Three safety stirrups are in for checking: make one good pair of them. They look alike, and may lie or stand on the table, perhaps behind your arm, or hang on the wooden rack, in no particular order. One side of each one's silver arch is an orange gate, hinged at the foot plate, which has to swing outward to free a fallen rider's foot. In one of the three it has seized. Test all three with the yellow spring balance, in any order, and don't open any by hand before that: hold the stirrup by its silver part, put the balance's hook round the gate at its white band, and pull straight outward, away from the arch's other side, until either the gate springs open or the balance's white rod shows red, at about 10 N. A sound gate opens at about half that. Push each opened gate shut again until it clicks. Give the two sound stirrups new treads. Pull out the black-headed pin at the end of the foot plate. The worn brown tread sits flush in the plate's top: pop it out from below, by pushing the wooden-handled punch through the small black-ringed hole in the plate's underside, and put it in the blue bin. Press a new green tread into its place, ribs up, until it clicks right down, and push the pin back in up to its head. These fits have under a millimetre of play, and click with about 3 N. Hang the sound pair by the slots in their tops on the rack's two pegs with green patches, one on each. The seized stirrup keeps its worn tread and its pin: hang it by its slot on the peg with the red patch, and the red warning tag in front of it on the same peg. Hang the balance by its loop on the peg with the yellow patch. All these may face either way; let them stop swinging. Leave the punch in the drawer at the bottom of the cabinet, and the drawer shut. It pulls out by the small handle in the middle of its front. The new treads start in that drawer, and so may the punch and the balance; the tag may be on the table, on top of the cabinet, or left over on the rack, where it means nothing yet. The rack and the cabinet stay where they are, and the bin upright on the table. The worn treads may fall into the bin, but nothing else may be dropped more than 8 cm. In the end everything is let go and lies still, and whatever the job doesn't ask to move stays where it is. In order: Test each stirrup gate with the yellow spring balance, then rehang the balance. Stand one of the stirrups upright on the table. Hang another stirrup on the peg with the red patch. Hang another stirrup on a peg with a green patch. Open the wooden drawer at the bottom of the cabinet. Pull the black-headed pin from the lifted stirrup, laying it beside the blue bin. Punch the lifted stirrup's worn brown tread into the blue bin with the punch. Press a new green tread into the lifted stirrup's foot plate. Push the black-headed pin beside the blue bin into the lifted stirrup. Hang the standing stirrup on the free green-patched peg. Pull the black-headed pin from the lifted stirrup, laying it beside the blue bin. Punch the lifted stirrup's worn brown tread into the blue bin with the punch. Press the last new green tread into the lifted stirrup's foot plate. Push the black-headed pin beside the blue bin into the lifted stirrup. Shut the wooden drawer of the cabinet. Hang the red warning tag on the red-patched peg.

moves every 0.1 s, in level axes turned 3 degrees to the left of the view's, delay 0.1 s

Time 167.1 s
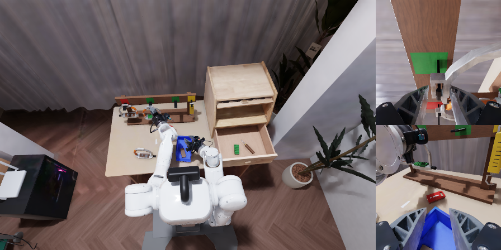C534 R499606337442539572581514557033e536598213 L436584388450502587500600498026e453593256

L500499506
L500499506e508496506
L500499507e508496507
L500499506
L500498503
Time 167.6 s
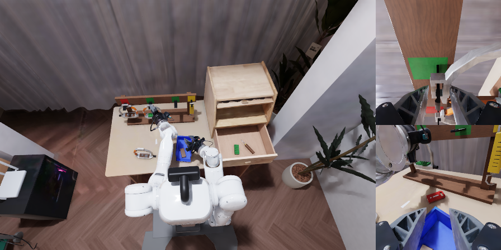C534 R499606337442539572581514557033e536598213 L436584392450502587500600498026e454592258

L501498501
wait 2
L500500500
L500502500
L500502500500499500520
L500502500500499500520
L500500500500500500517
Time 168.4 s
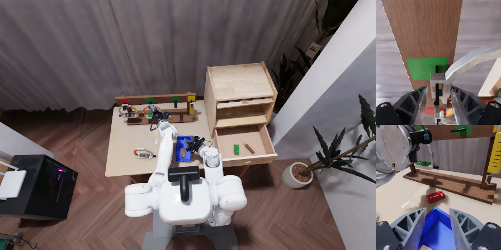C534 R499606337442539572581514557033e536598213 L436585392450502586500600498027e455592259

L500503500
L500504500
L499504500
L499503500
L506502489
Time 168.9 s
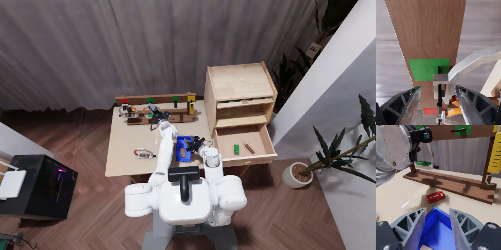C534 R499606337442539572581514557033e536598213 L436584392450501586500600499044e455592258

L512502478
L519500468501502500500
L522498464501504501500
L520497453501511503500
L517495446502518505500
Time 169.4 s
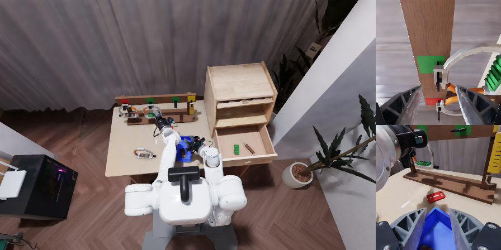C534 R499606337442539572581514557033e536598213 L444584379454500589499600499044e454596245

L505495439502518506500
L499492437502517505500
L490494437501516504500
L484497438501515504500
L477503440500514503500
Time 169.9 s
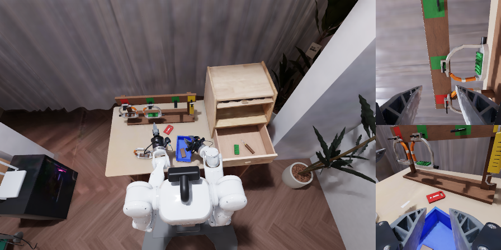C534 R499606337442539572581514557033e536598213 L444582349484495599491599504044e434595210

L473508443499513502500
L469517448499510502500
L467525452498509501500
L466538458496507499500
L465544464496505498500
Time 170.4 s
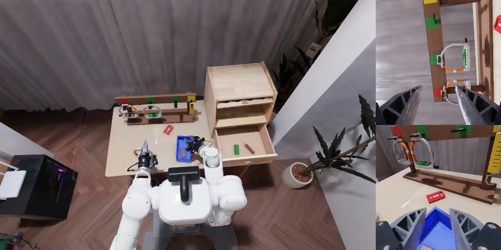C534 R499606337442539572581514557033e536598213 L431589322506495600491599505044e416575182

L471546470496503496500
L475544474496501495500
L483535480497499495500
L488526484497498496500
L496513492e497497499
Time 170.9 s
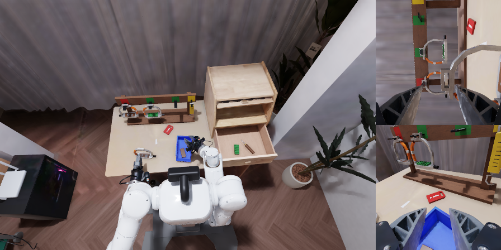C534 R499606337442539572581514557033e536598213 L419608309509500600499600500044e414568176

L499505497e496498501
hold
hold
hold
L500500509
L500501519500501500500
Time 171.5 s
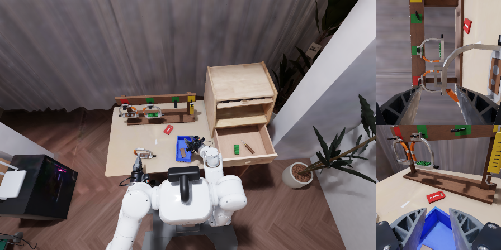C534 R499606337442539572581514557033e536598213 L419611308508501600500600499044e413568177

L500499525
L500499525
L501499522501501499500
L501499519
L501500517
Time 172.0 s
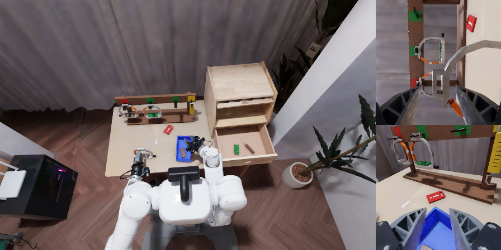C534 R499606337442539572581514557033e536598213 L419611318509500600501600500044e411574183

L501500517
L501500511
L500499504
L500500501500500500460
L500500501500500500460
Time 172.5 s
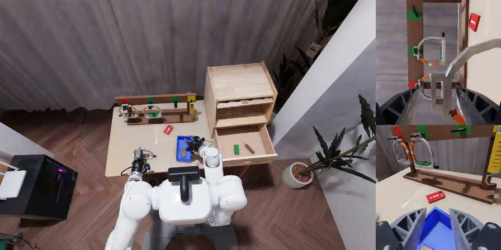C534 R499606337442539572581514557033e536598213 L419611324510500600501600500038e411577187

L500500500500500501469
L500500500500500501475
L499500500500500500475
L499500500500500500475
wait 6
R502499499504497493500 L500488500
R505498498507494485500 L500477500
R509494496510489477500 L503462502503502500490
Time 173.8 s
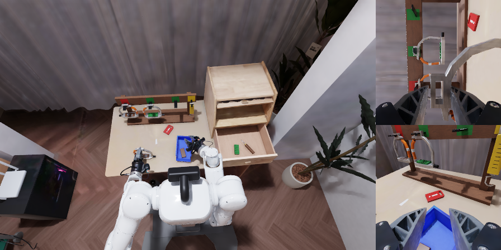C534 R499606337443540572581510558033e537598213 L419610324510501600500600499026e411577187

R511490495513486471500 L506457503504504499490
R511491497514483467500 L523457510506508499490
R507493499514481466500 L538459517508511499490
R500501508510486475500 L550470522509512499490
R491508514506491485500 L555480525509511499490
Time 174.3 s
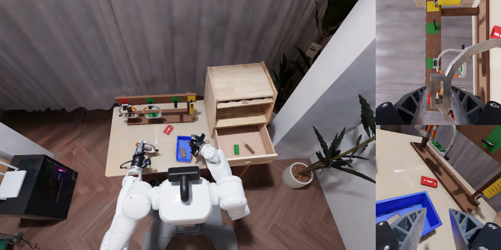C534 R504605336450554568553457573033e562596222 L429591329522493597501600507026e407576189

R487513516503495493500 L558489526508510498490
R488513517501498498500 L558491526507509498490
R493508510 L558493526507509498490
R497502504 L557493526507509499490
L553491523506509499490
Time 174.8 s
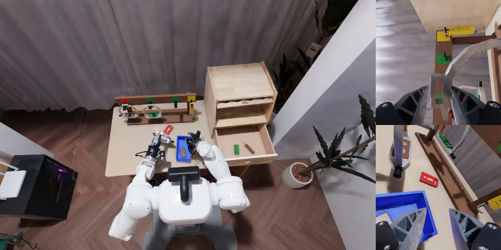C534 R500610342451556567544450575033e564596230 L458587342538481591504598519026e411588207

L548489521506508498490
L536490517505506498490
L528490512504505499490
L515493506503503499490
L506495502
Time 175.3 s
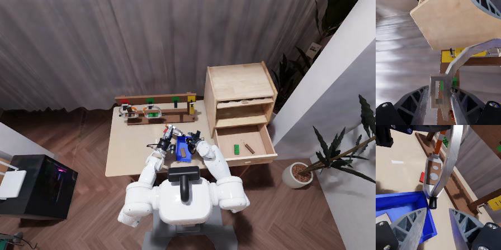C534 R500609342451556567544449574033e564596230 L476584350547474584507596525026e417594221

L502497500
L502496500
L502495500
L501495500
L501497500
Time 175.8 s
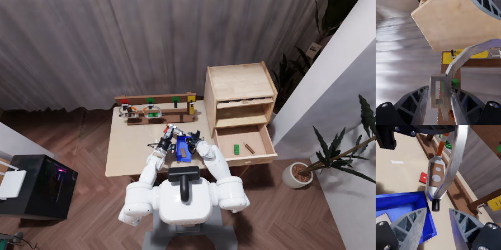C534 R500609342451556567544449574033e564596230 L477584350547473584508596526026e418595222

L501498500
hold
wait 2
R499506504
R497511509
R496513510500501500500
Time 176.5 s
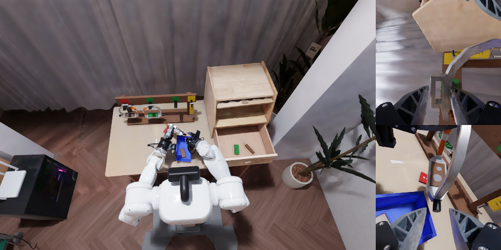C534 R500610343451556567544449574033e564597231 L477583350548473584508596526026e418595222

R495510509
R493509508
R493508509
R496505505
R499501502
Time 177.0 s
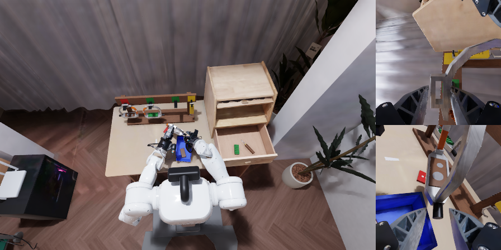C534 R497615348452556568544449574033e560597234 L477583350548473584509596526026e418595222

R500500500500500500467
R500500500500500500467
R500500500499500500480
R500500500499500500486
R500500500500500500486
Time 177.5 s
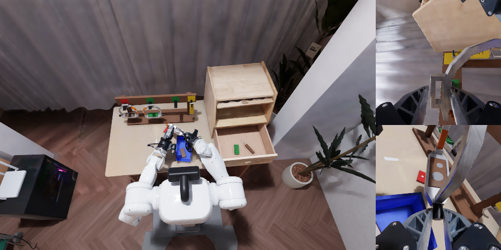C534 R497615348452556567544449574014e560597234 L477583350548473584509596526026e418595222

R500501499500500500486
hold
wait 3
R502499498
R503497497
R505497496
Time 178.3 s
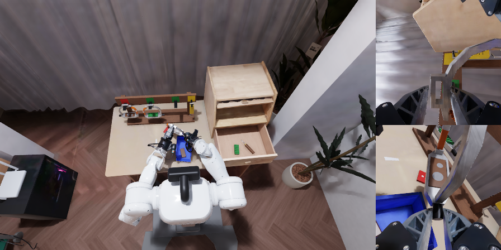C534 R497615348452556567544449574014e560597234 L478583350548473584509596526026e418595222

R505497496
R506498496
R506498496
R503498497
R503498498
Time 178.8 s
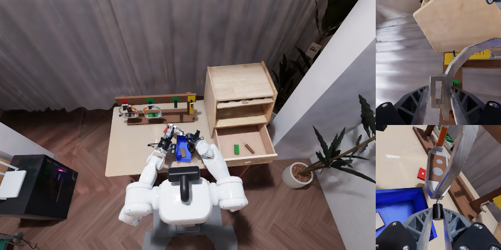C534 R500615346452557567544449574014e562597232 L478583350548473584509596527026e418595222

R504498497
R504498497
R501498499
R499498500
R499498500
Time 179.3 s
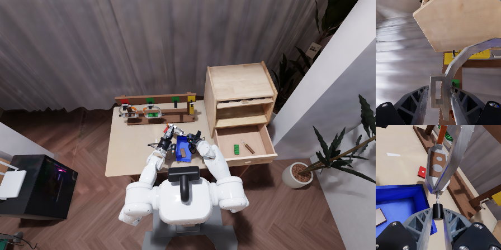C534 R502615345452556567544449574014e563597230 L477583350547473584509596527026e418595222

R499498500
R499498500
R499498500
R499498500
R499498500
R499498500
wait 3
R508501497
R516502494
R523503490
R526504488
R529505487
R530505486
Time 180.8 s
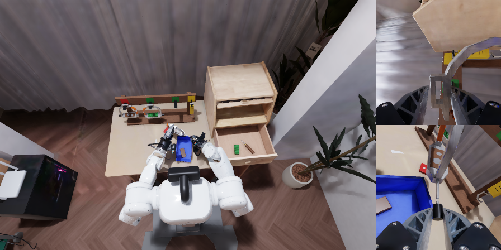C534 R509615340451555567544449574014e567595224 L477583350548473584509596526026e418595222

R532509481492510504490
R532513476485519509490
R521522469481528514490
R512530464478533517490
R502538468480532518490
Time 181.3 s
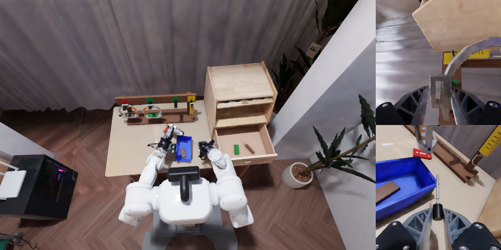C534 R522621329462563568571473565014e562594210 L477583350547473584509596526026e418595222

R500540477483530516490
R499541486488520511490
R500537493493511505490
R503529496496505501490
R501522497e487499499
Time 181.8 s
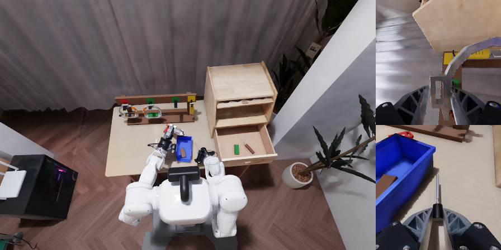C534 R521637322473570566592500538014e540593200 L477583350547473584509596526026e418595222

R503514497e491499499
R502509497
R503506497
R502505498
R502505498
R502505498
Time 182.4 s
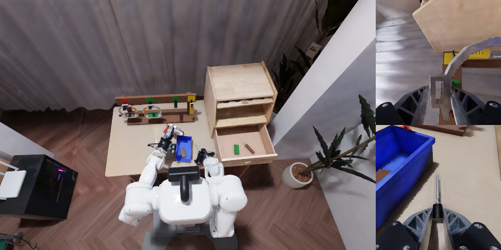C534 R521640321473570566593500538014e537593200 L477583350547473584509596526026e418595222

R502504498
R501502499
hold
hold
hold
R500500500500500500520
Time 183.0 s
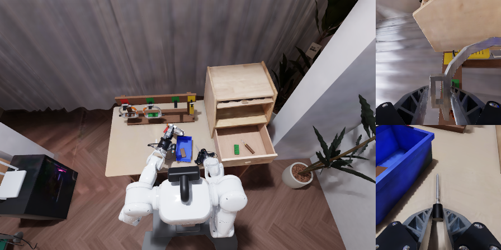C534 R522641321473571565593500537014e537593200 L477583350547473584509596526026e418595222

R500500500500500500520
R500500500500500500516
hold
hold
hold
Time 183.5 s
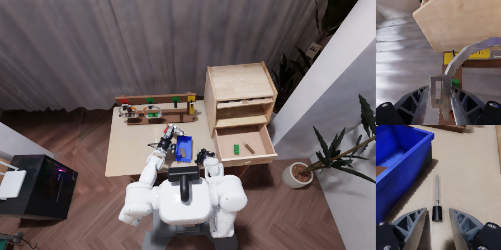C534 R522641321473571565593500537033e537593200 L477583350547473584509596526026e418595222

hold
R502489495
R503478491
R506466491504493493507
R508462491508487487507
R512461497512479477500e549494494
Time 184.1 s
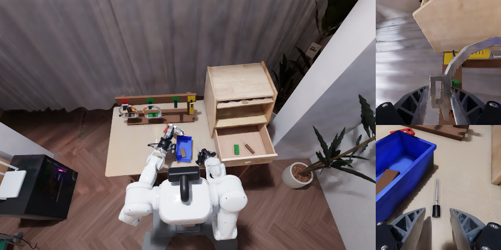C534 R523634318474571565592497540035e540592197 L477583350548473584509596526026e418595222

R514462502515473469500e562492503
R521456512516471467500
R528451517514471467500
R538448524513475469500
R541449526511480473500
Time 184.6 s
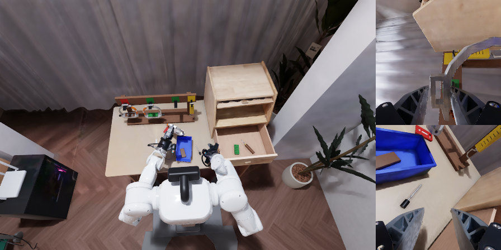C534 R534611322478567571546443568039e574586203 L477583350548473584509596526026e418595222

R546455526508485478500
R549459525506488482500
R557470523502494487500
R561477521500498491500
R565491515495504497500
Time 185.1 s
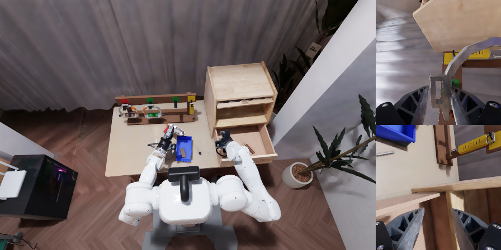C534 R558593333482567572509428569039e594576215 L477583350548473584509596526026e418595222

R566502509492509502500
R563515502488513509500
R560524496485517515500
R556533489482521521500
R552536486480523524500
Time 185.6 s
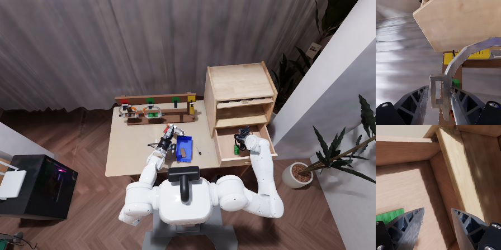C534 R588600334485579560534447578039e597573219 L477583350548473584509596526026e418595222

R546537484478525528500e513486514
R542536483477526530500e517480517
R536531484479523527500
R528524487482520524500
R519515492487515519500e511483516
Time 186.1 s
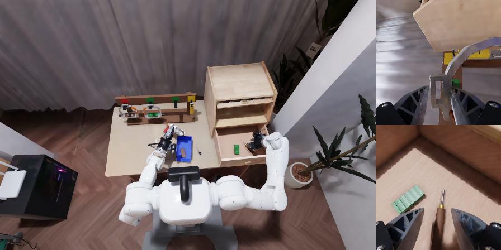C534 R608618325463585538577505563039e602568227 L477583350548473584509596526026e418595222

R514509495491511514500e512481512
R510505496494505506500
R503501499
R500498501
hold
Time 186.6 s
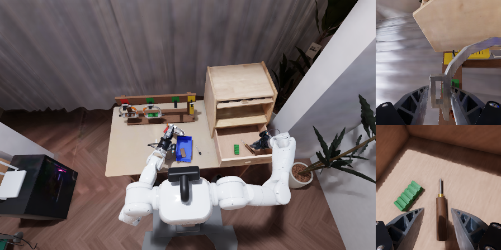C534 R612621323454582534582525551039e605563232 L477583350548473584509596526026e418595222

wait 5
R497511502
R494522504501499500500
R492528504500498500500
R492527504e499502506
R494522504e500499505
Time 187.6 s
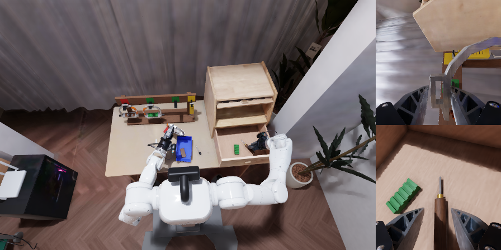C534 R610629325453582534581525553039e603566234 L477583350548473584509596526026e418595222

R497520501
R497514503
R496511502
R498506501
R500503500
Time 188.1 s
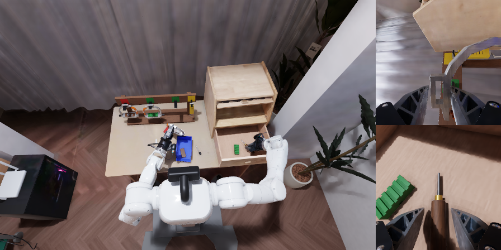C534 R608636326453582533581525553039e602567236 L477583350548473584509596526026e418595222

R501501500500500500460
R500501500500500500460
R500501500500500499474
R500500500500500499479
R499500500500500500479
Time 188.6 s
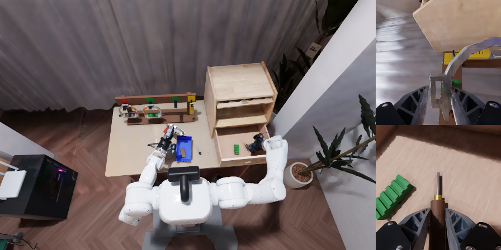C534 R608637326453582533581524553021e602567236 L477583350548473584509596526026e418595222

R500500500500500500479
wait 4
R500488500 L501503500493505501490
R500475500 L501505499485511502490
R500464501 L500505499478515504490
R500461501 L500505499474518505490
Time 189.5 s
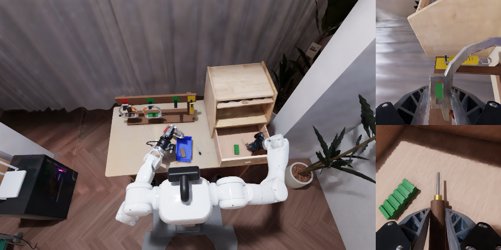C534 R608631326454582533581525553021e604565234 L478586350557488581509599509026e413593224

R498457499501502505490e512478490 L500505498472518507490
R495454499502505510490e511478488 L499506499470516509490
R485454491502510517490 L501507499470513512490
R471451486502513524490 L501510501470511514490
R458460479501512524490 L505515502469507515490
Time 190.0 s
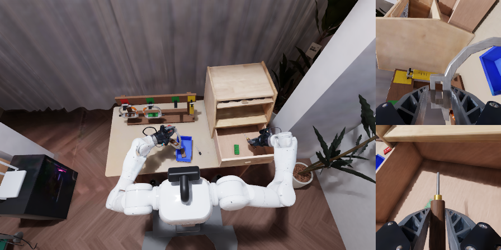C534 R605610325445573539581536547021e607558228 L479592348575533558492591459026e402586238

R450467477501511522490e480523457 L507518504469504517490
R443477475501510519490e483508450 L514521504469501519490
R442484472499508517490 L517525506469498520490
R440492470497506515490 L522529508469493521490e534466565
R439496471497506514490e477500457 L523533509469489523490e543459562
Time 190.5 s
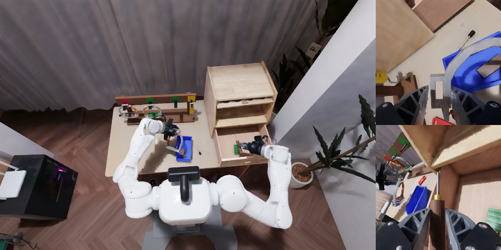C534 R577594314430546554567568530021e598565205 L485605349556581517467541415026e412575272

R437499472497505513490e471506461 L521534509473488523490
R437501473497504512490 L520532508475486521490
R436503475497504512490 L512525506481487517490e551458532
R435504476497504512490 L505517506486489514490
R435506478496504512490e478489471 L498510504493494508490
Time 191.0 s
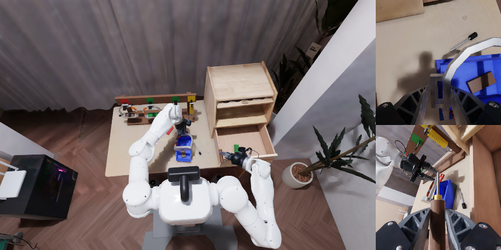C534 R546595301427534559554582520021e582569186 L496619352525596487482492402026e436556294

R436507479496504512490e488481475 L498503500497498502490
R435513476494502511490 L496501500
R435513479494502511490 Le496491503
R436514483493503511490e481502491 Le496489504
R436515486493503511490e481506495 L495500501
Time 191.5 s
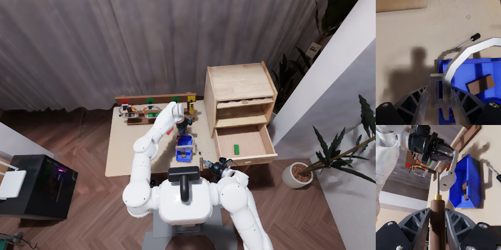C534 R515601292426525562539592509021e570567176 L496621352522596484485487402026e441551296

R436519491491502511490
R438521498489503511490 L501500498
R455517514488503510490
R472512527488502508490 Le496489503
R490505532494501504490 Le496489503
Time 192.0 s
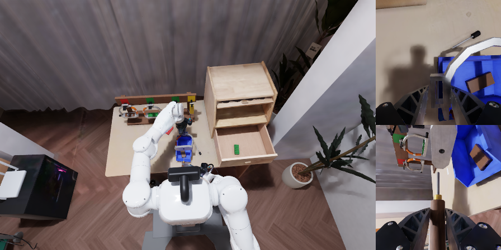C534 R489611292425525561524597489021e558576178 L496621352522596483486486402026e441550297

R498501528 L496501502
R502501516
R501500506 L501500498
hold
hold
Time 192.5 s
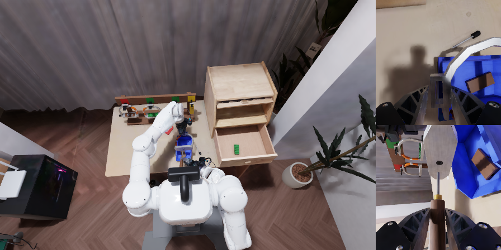C534 R488612301425525561521597486021e553584186 L495621352522596483486486402026e440548297

hold
hold
hold
hold
hold
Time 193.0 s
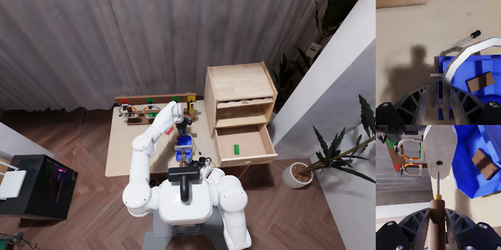C534 R487612301425525561521597486021e553584186 L495621352522596484486486402026e440547297

hold
R502500502
R504501504499499500490
R505501505
R505501505500498500490e514504509
R502501504e516503509
R501502503
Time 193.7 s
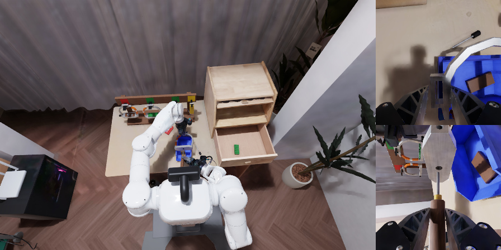C534 R489612303424525559521597485021e555586189 L495621352522596484486486402026e440547297

R499501503
R500501503
hold
Re506500502
R500500501e507500503
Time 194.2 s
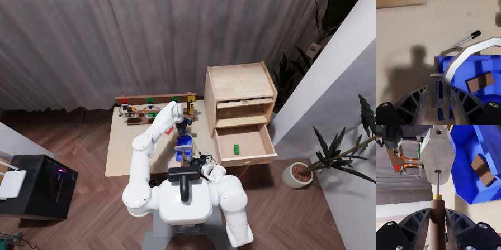C534 R490613304424526559521597485021e557587191 L495621352522596484486486402026e440547297

R499500501
R500500503
R500500503
R500500503
R500500503
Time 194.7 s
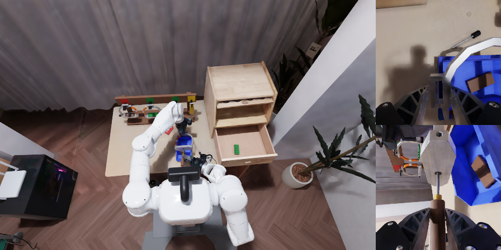C534 R490613305423526559521597485021e558587192 L495621352522596484486486402026e440547297

R501500505
R501501507e507503508
R501500506e508502506
R501501505
R501501506
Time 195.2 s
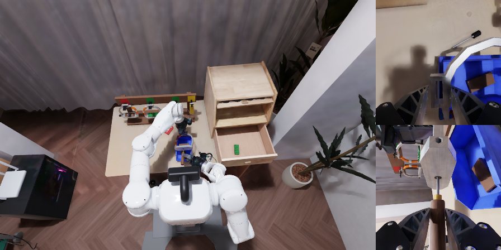C534 R490613307423526559521597485021e560588194 L495621353522596484486487402026e440547297

R501501505
R501500506
R501501507
R501500506
R501500503
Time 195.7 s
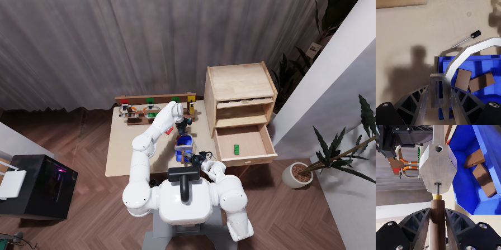C534 R490613310423526559521597485021e560590197 L495621352522596484486487402026e440547297

hold
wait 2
R499499491
R498497481
R496496474
R496496472
